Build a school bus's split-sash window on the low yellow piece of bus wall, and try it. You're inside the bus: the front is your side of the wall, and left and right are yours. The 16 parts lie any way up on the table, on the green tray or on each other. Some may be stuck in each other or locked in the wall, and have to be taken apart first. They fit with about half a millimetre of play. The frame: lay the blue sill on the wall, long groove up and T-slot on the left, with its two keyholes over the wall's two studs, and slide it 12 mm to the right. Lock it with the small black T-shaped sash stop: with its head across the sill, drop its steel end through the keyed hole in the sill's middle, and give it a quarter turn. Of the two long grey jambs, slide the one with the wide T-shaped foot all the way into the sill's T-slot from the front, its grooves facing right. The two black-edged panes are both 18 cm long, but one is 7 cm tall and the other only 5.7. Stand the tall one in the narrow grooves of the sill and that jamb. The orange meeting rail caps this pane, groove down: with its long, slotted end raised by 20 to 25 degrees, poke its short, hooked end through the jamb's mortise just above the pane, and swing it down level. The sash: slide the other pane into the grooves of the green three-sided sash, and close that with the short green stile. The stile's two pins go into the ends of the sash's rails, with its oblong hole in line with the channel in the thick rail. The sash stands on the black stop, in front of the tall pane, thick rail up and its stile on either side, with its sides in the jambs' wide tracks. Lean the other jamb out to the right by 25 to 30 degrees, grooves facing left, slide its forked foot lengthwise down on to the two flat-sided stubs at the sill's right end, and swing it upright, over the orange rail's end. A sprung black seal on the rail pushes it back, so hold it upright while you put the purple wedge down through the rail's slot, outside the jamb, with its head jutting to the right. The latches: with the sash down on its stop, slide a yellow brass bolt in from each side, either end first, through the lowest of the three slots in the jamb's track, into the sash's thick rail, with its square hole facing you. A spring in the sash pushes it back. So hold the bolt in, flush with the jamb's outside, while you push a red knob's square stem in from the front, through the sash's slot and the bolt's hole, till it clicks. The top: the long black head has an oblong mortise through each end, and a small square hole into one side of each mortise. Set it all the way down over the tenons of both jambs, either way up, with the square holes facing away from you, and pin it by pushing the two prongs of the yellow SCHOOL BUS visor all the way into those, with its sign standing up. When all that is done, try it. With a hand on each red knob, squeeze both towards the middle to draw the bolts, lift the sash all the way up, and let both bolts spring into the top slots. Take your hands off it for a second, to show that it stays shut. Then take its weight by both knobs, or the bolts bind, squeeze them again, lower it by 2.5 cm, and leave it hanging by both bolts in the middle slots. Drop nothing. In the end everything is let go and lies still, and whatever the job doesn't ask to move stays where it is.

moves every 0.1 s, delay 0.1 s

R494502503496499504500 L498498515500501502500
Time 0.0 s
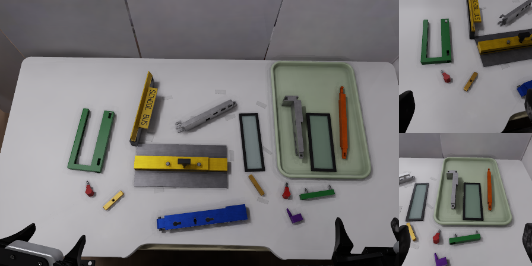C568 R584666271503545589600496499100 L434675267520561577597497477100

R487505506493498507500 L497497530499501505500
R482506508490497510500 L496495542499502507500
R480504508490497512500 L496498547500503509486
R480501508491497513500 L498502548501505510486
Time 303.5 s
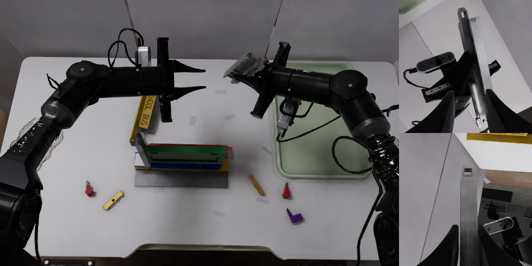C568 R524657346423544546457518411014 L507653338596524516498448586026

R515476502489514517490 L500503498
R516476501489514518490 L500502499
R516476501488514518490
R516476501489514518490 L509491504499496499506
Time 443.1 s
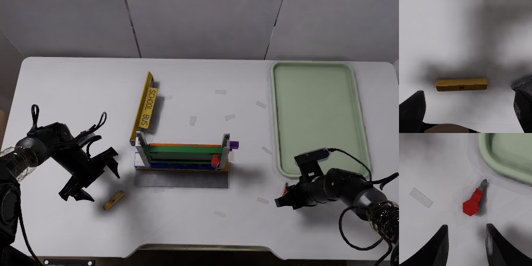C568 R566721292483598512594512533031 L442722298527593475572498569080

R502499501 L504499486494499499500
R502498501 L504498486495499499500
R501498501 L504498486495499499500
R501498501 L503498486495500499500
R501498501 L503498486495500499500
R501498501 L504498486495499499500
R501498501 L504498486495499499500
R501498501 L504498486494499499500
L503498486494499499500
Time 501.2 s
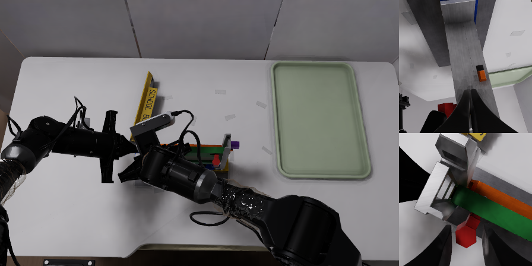C568 R477696309482592535590501545026 L468697315569571511503482598000

R501502498
R501501498
R501502498
R501502498
R501501498
R501501498
R501502498
R501502498
R504495492 L486496500
R507488485 L471493500
R509483481 L464488504503506504500
R510478479 L461486512508510508500
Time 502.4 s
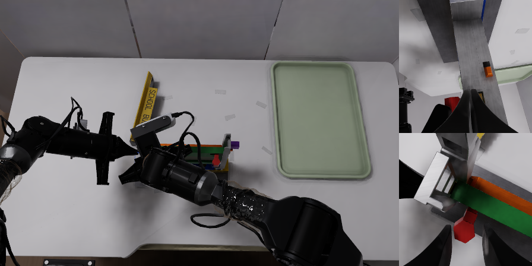C568 R478695307482592535589501545026 L464694313571570506506485599000

R514473484502494498500 L467490516512514512500
R517471489505488495500 L474496516513516513500
R518472495508483493500 L480502516513516514514
R517474498510480492500 L483506517512516514506
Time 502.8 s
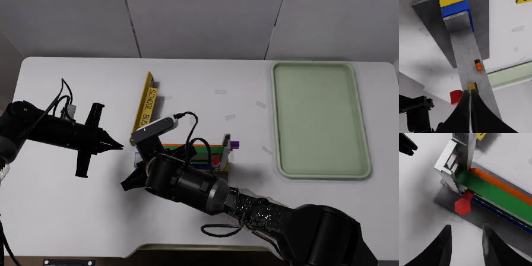C568 R481686304480590538585497553026 L457690316565576502526476593004

R516476499511479492500 L486508517512517514500
R515478500511479492500 L487508518512517514500
R513478501511479493500 L488508519512518514507
R512478502511479493500 L489508520512518513508
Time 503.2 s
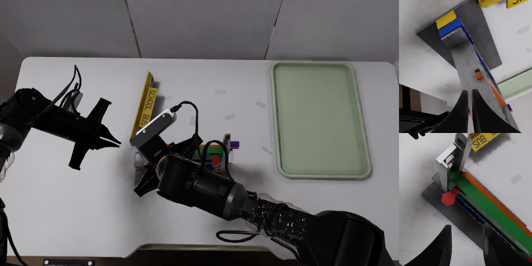C568 R486679306478587543569483570026 L456692318555584497549471583006

R512478503512480493500 L490508521512518513508
R513478503512480493500 L490508521512518513500
R513479503512481492500 L491508522512518513505
R513479503513481492500 L492508522512518512500
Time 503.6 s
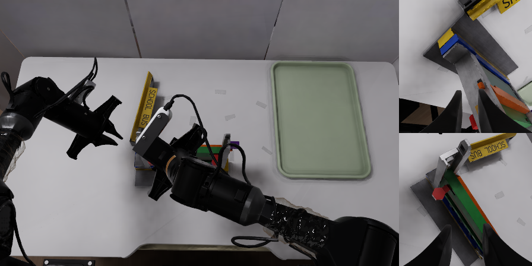C568 R489673307474584549550468581026 L455694321544590494569471566015

R513479503513481492500 L493508523512518512505
R513480502513481491500 L493508523512519512500
R513480502513482491500 L494508524512519512506
R513481502513482491500 L495508525512519511500
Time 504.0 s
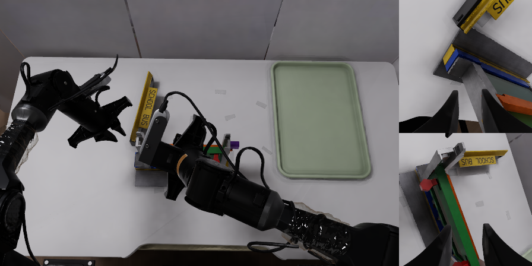C568 R493667309471579554528453584026 L455696325532594493585475546021

R514481502513482491500 L496508525512519511506
R514481501513482490500 L496509526512519511500
R514481501514483490500 L497509527512520511506
R514482501514483490500 L498510528511520511500
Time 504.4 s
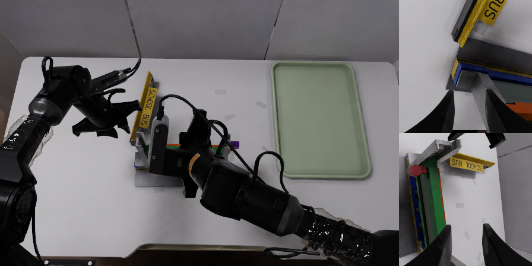C568 R496661310468574559505439579026 L456698328520598493595482523029

R514483500514484489500 L499512527511520511500
R514483500514484489500 L500513527511520511500
R514483500514484489500 L500518526510520511500
R513483499514484489500 L501522526510521511500
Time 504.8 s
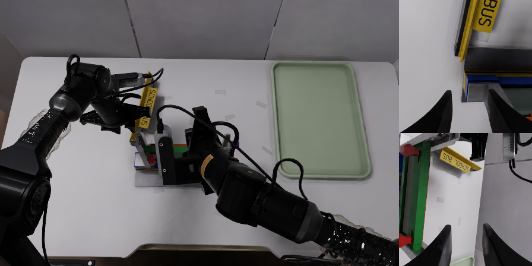C568 R500656311466569564483429568026 L458703331508600494600492499030

R514484499514485488500 L500527522508516508500
R514484499514485488500 L498530518507512506500
R514485499514485488500 L496521516506506503500
R514485499514486488500 L496512514505503502500
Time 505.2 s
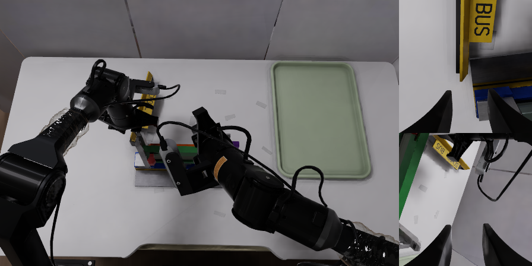C568 R504651312463564567462423552026 L459711333500600495599499483030

R514485498514486488500 L495505514505501501500
R514486498515486488500 L496503515506501500500
R515486497515487487500 L496502515506501500500
R514487497515487487500 L496502515506501500500
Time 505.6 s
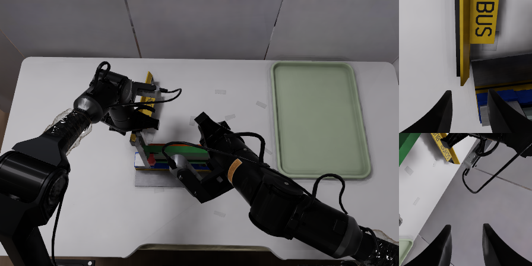C568 R507647311460558571443424531026 L459712333499600495598500482030

R514487497515488487500 L496502514506500500500
R513488497514488487500 L496502514506500500500
R510491497510492491500 L497502514506500500500
R510492497508493492500 L497502515506500499500
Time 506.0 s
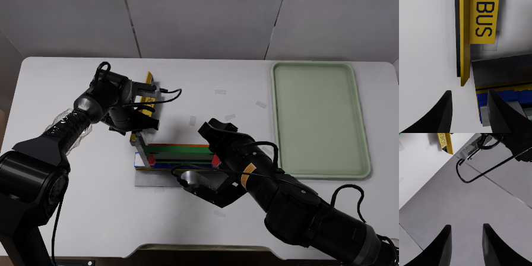C568 R511643311458553574430430511026 L459712333499600495598500482030

R509493497508494493500 L497502515506500499500
R509493497508493492500 L496502514505500499500
R508494498507495494500 L496502514505500500500
R508494498507495494500 L496502514505500500500
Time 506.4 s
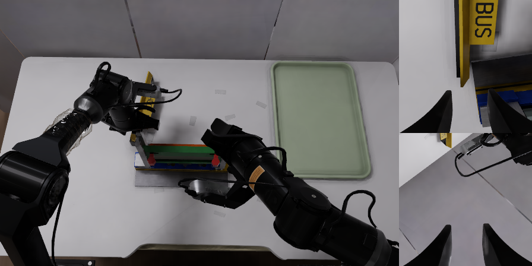C568 R512641310457550575424435500026 L459712333499600496598500482030

R509494497507495493500 L496502514505500500500
R507495498505497495500 L496502514505500500500
R505497498502498498500 L496502515506500499500
R504499498 L496501513505500499500
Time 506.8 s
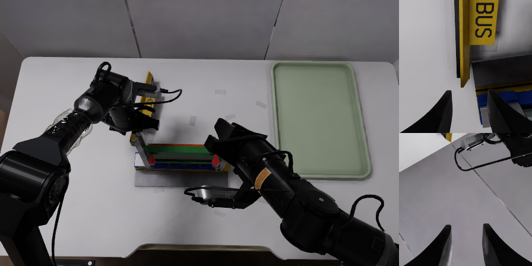C568 R514640310457548576420440493026 L459712333499600496598500482030

R503499498 L496500512505499500500
R503499498 L496500511504499500500
R502500498 L496500511504499500500
R502499497 L496500511504499500500
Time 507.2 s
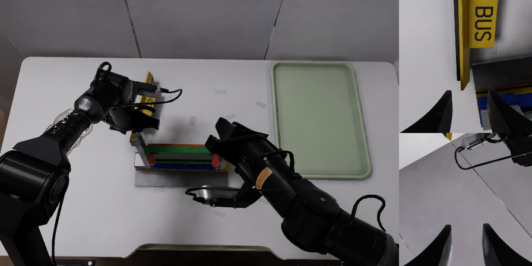C568 R514640310457548576420441492026 L459712334499600497598500481030

R502499497 L496500511504499500500
R502500497 L496500510504499500500
R502500497 L496500511504499499500
R502500497 L496500511504499499500
R502500497 L496500510504499500500
R502500497 L496500511504499500500
R502500497 L496500511504499500500
R501500498 L496500510504499500500
L496500511504499499500
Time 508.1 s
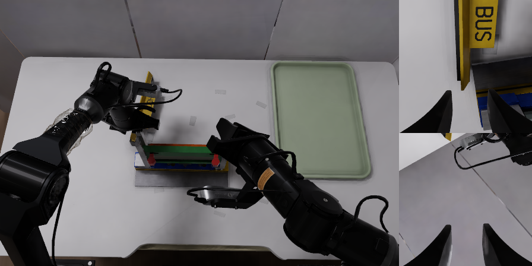C568 R514639310456548576421440492026 L459712334499600497598501481030

L496500510504499499500
L496500511504499500500
L496500511504499500500
L497500508504499500500
L498500505504499500500
L499500505504499499500
L499499506504499499500
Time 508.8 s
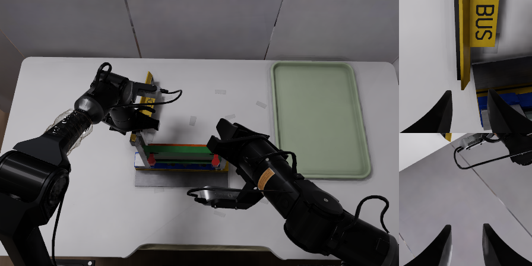C568 R514640310456548576421440492026 L459713333499600496598501481030

L499498508505499499500
L499497509505500499500
L499497509505500499500
L499497509504499499500
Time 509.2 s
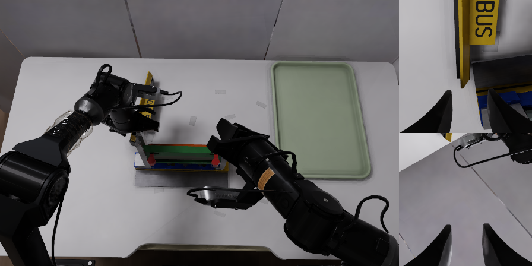C568 R514640310456548576421440492026 L459713333499600496598501481030

L499498509504499500500
L498498509504500500500
L498498509504500499500
L498498510504499499500
L498498509504499499500
L498498509504499500500
L498498509504500500500
L498497509504500499500
L498498509504499499500
L498498509504499499500
L498498510504499500500
L498497510504500500500
L498498509504499499500
L498498510505499499500
L498498510505499499500
L498498510504500500500
L497497512504499499500
L496498515504499499500
L496498516504499499500
L495499514504499500500
L495500511504500500500
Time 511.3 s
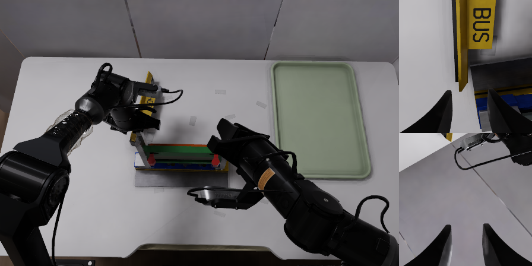C568 R515640310456548576420440493026 L459712334499600498598500481030

L495500510503500500500
L495500510503499500500
L496500510503499500500
L496500510503499500500
L495499510503499500500
L495499510503499500500
L495499510503499500500
L495500509503499500500
L495500509503499500500
L496500508503500500500
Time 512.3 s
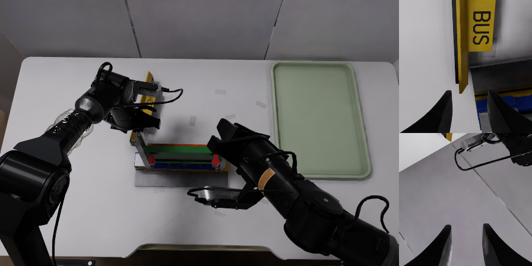C568 R515640310456548576420440493026 L459712335499600498598500481030

L497500507
L497500507
L497500507
L496500507
L497500507
L497500507
L497500507
L497500507
L497500507
L497500506
L499500505
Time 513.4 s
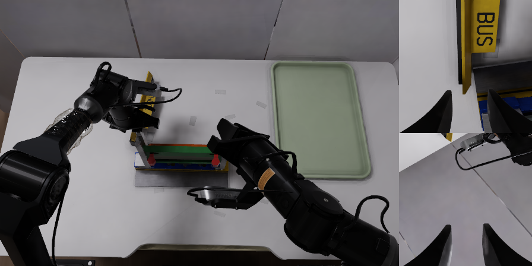C568 R515640310456548576420440493026 L458712335499600499598501481030

L500500503
L500500502
L500500502
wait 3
L500509502
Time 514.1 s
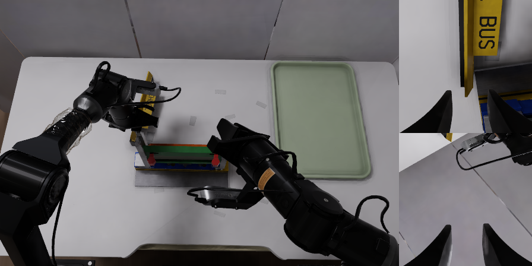C568 R515640310456548576420440493026 L458712336499600500598501481030

L499519503
L498526502
L498527499
L498519497
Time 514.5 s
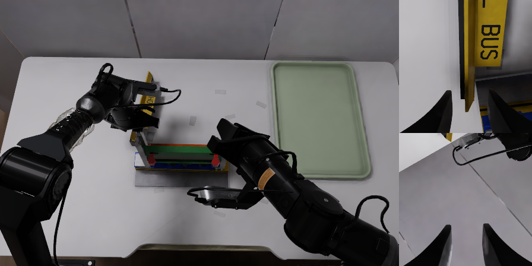C568 R515640310456548576420440493026 L458719337499600501598501481030

L499515497
L499514498
L499514498
L499513497
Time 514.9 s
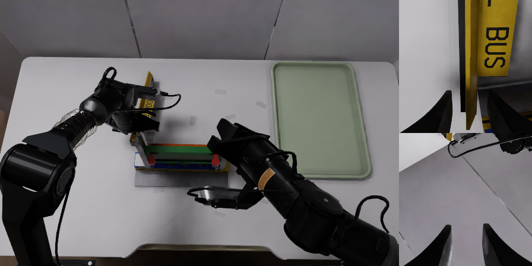C568 R515640310456548576420440493026 L458723337499600501598501481030

L499510497
L499510497
L499510497
L499511497
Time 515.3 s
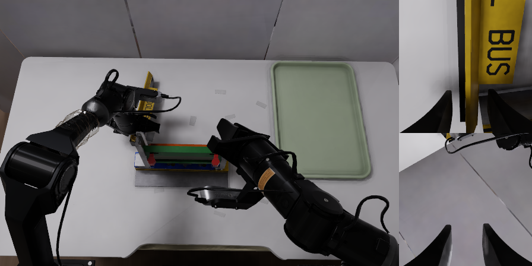C568 R515640310456548576420440493026 L458726337499600501598501481030

L499508497
L499505497
L499503497
L499502496
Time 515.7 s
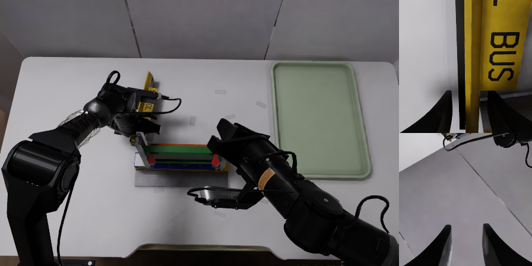C568 R515640310456548576420440493026 L458727337499600501598501481030

L499502497
L499502497
L499502497
L499502497
L499502497
L499502497
L499502498
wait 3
L500500499500500500470
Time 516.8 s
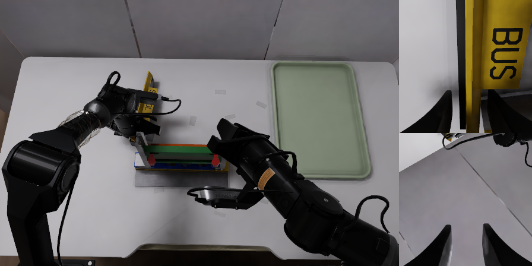C568 R515640310456548576420440493026 L458728337499600500598501481030

L500500499500500500470
L500500499500500500484
L500500500500500500485
L500500500500500500485
L500500500500500500485
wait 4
L499492499
L497485498
L496478498
L497472499
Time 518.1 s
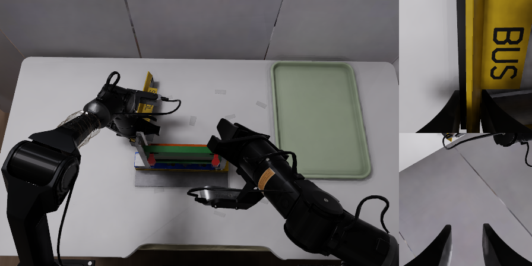C568 R515640310456548576420440493026 L457727336499600499598501481016

L499475501
L501481504
L502486506503500499490
L502488507503500499490
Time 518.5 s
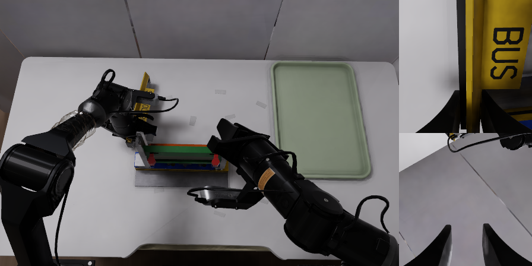C568 R515640310456548576420440493026 L456723334498600497598502482016

L502488507503500499490
L502488507503500499490
L502488507504500499490
L502488507504500499490
L502489507503500499490
L502489506503500499490
L502489506503500499490
L502489506503500499490
L502489506503500499490
L502489506503500499490
L502489506503500499490
L502489506503500499490
L502489506503500499490
L502490505
L501493504
L501496502
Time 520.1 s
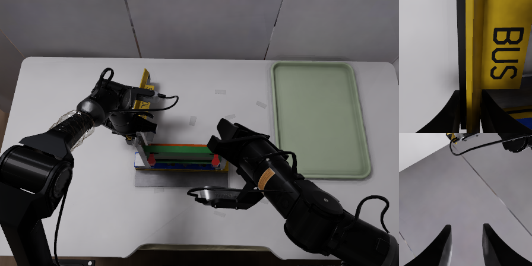C568 R515640310456548576420440493026 L456721336499600500598501482016

L500498501
hold
hold
L501498501
L501498501
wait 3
L504479508503502498490
L509460515505503496490
L516445518508507492490
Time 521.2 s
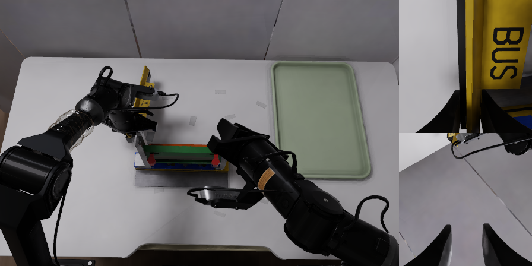C568 R515640310456548576420440493026 L457716338499600502598501480016

L521441518509510490490
L526446513509513488490
L528452509508516487490
L529458505508518487490
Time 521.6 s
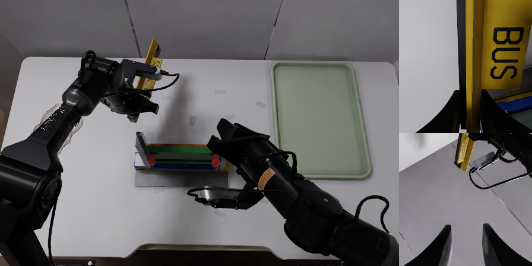C568 R515640310456548576420440493026 L463697344511599512594493467016

L529462503508519488490
L528466501508519488490
L527468500508519488490
L527470498508520488490
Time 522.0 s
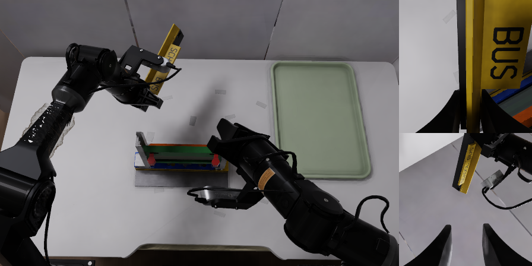C568 R515640310456548576420440493026 L471686345526595517584486447016

L527471496508520489490
L526472495509520489490
L525474494509520489490
L525475493510520489490
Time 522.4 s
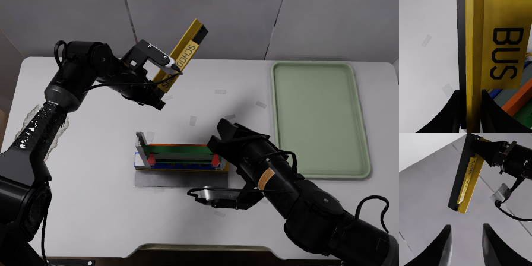C568 R515640310456548576420440493026 L478677344539590517568484428016

L525476492510520488490
L524478492510519488490
L524480491510519489490
L523483489510519489490
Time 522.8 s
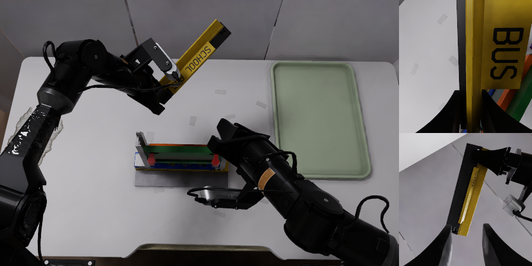C568 R515640310456548576420440493026 L485670341552584517548487413016

L523484489510519489490
L522486488510519488490
L522487488510518488490
L521490487511518488490
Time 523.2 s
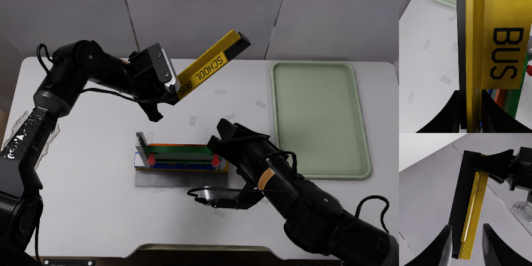C568 R515640310456548576420440493026 L491666337563577513527494404016

L520492487511517488490
L519497486512516488490
L518500487511515488490
L514501491508510490490
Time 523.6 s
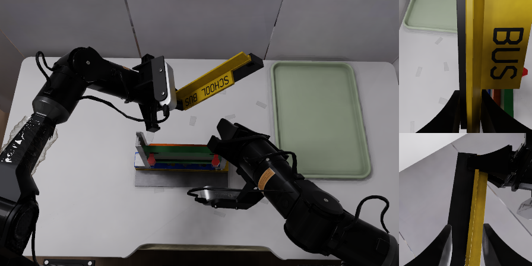C568 R515640310456548576420440493026 L495665332572568508506506400016

L511503495504506492490
L507505497501502494490
L506506498500501494490
L506507498500500495490
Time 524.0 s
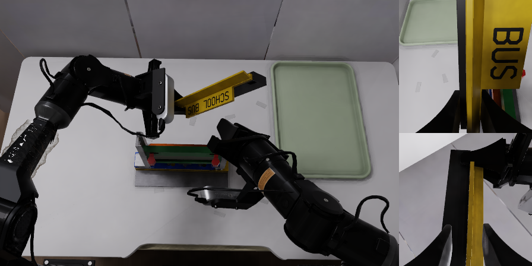C568 R515640310456548576420440493026 L497667331576565507499511401016

L506506498500500495490
L506506498499500495490
L505504498499500495490
L505502499498500496490
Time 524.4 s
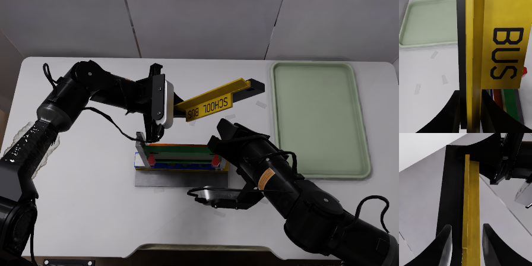C568 R515640310456548576420440493026 L497670330577563507497513401016

L505500499498499496490
L504499500497498497490
L504499500497498497490
L504499500497498497490
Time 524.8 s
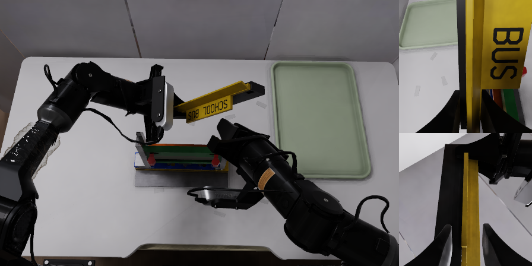C568 R515640310456548576420440493026 L498670330577563507497514401016

L504499500497498497490
L504499500497498497490
L504499500497498497490
L504499500497498497490
L503500500497498497490
L503501500498499498490
L502501499
L501502500
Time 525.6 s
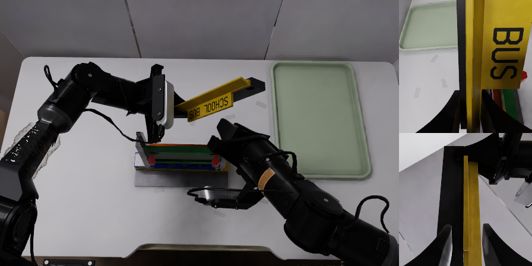C568 R515640310456548576420440493026 L498669330579561507499513401016

hold
hold
hold
hold
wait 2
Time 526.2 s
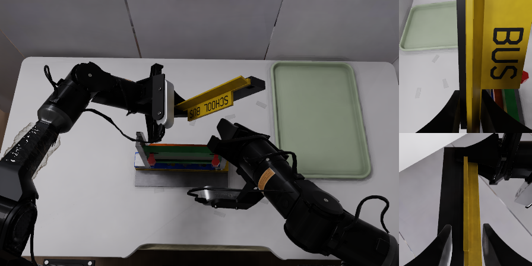C568 R515640310456548576420440493026 L498669331579561508499513401016

hold
hold
hold
hold
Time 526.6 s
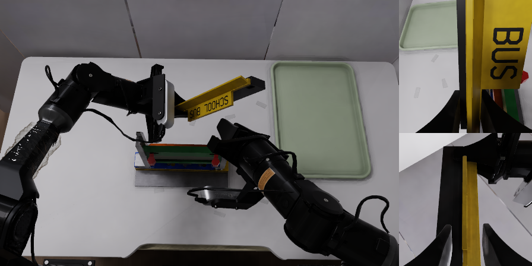C568 R515640310456548576420440493026 L498670331579561507500512401016

hold
R497504506501500500492
R493509512501500500492
R490512516
R487516519
R485518519
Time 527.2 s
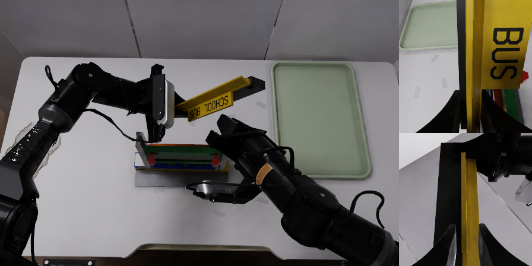C568 R514640313456547577421439493018 L498670331579561507499512401016

R486517518
R489513513
R490510512
R491508511
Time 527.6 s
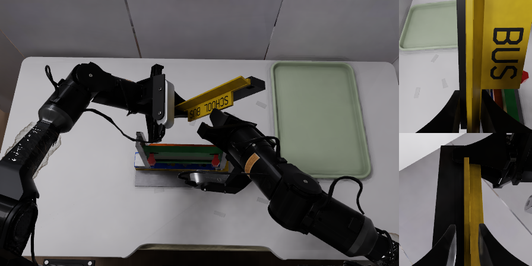C568 R511645318457548576421440493018 L498670331579561507499512401016

R491507511
R491506510
R492504508
R492504508
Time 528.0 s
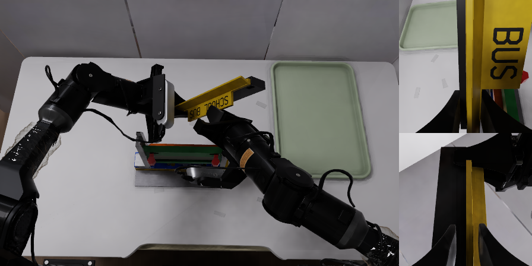C568 R509647320457548576420440493018 L498670331579561507499512401016

R492504509
R493504509
R494503506
R495502504
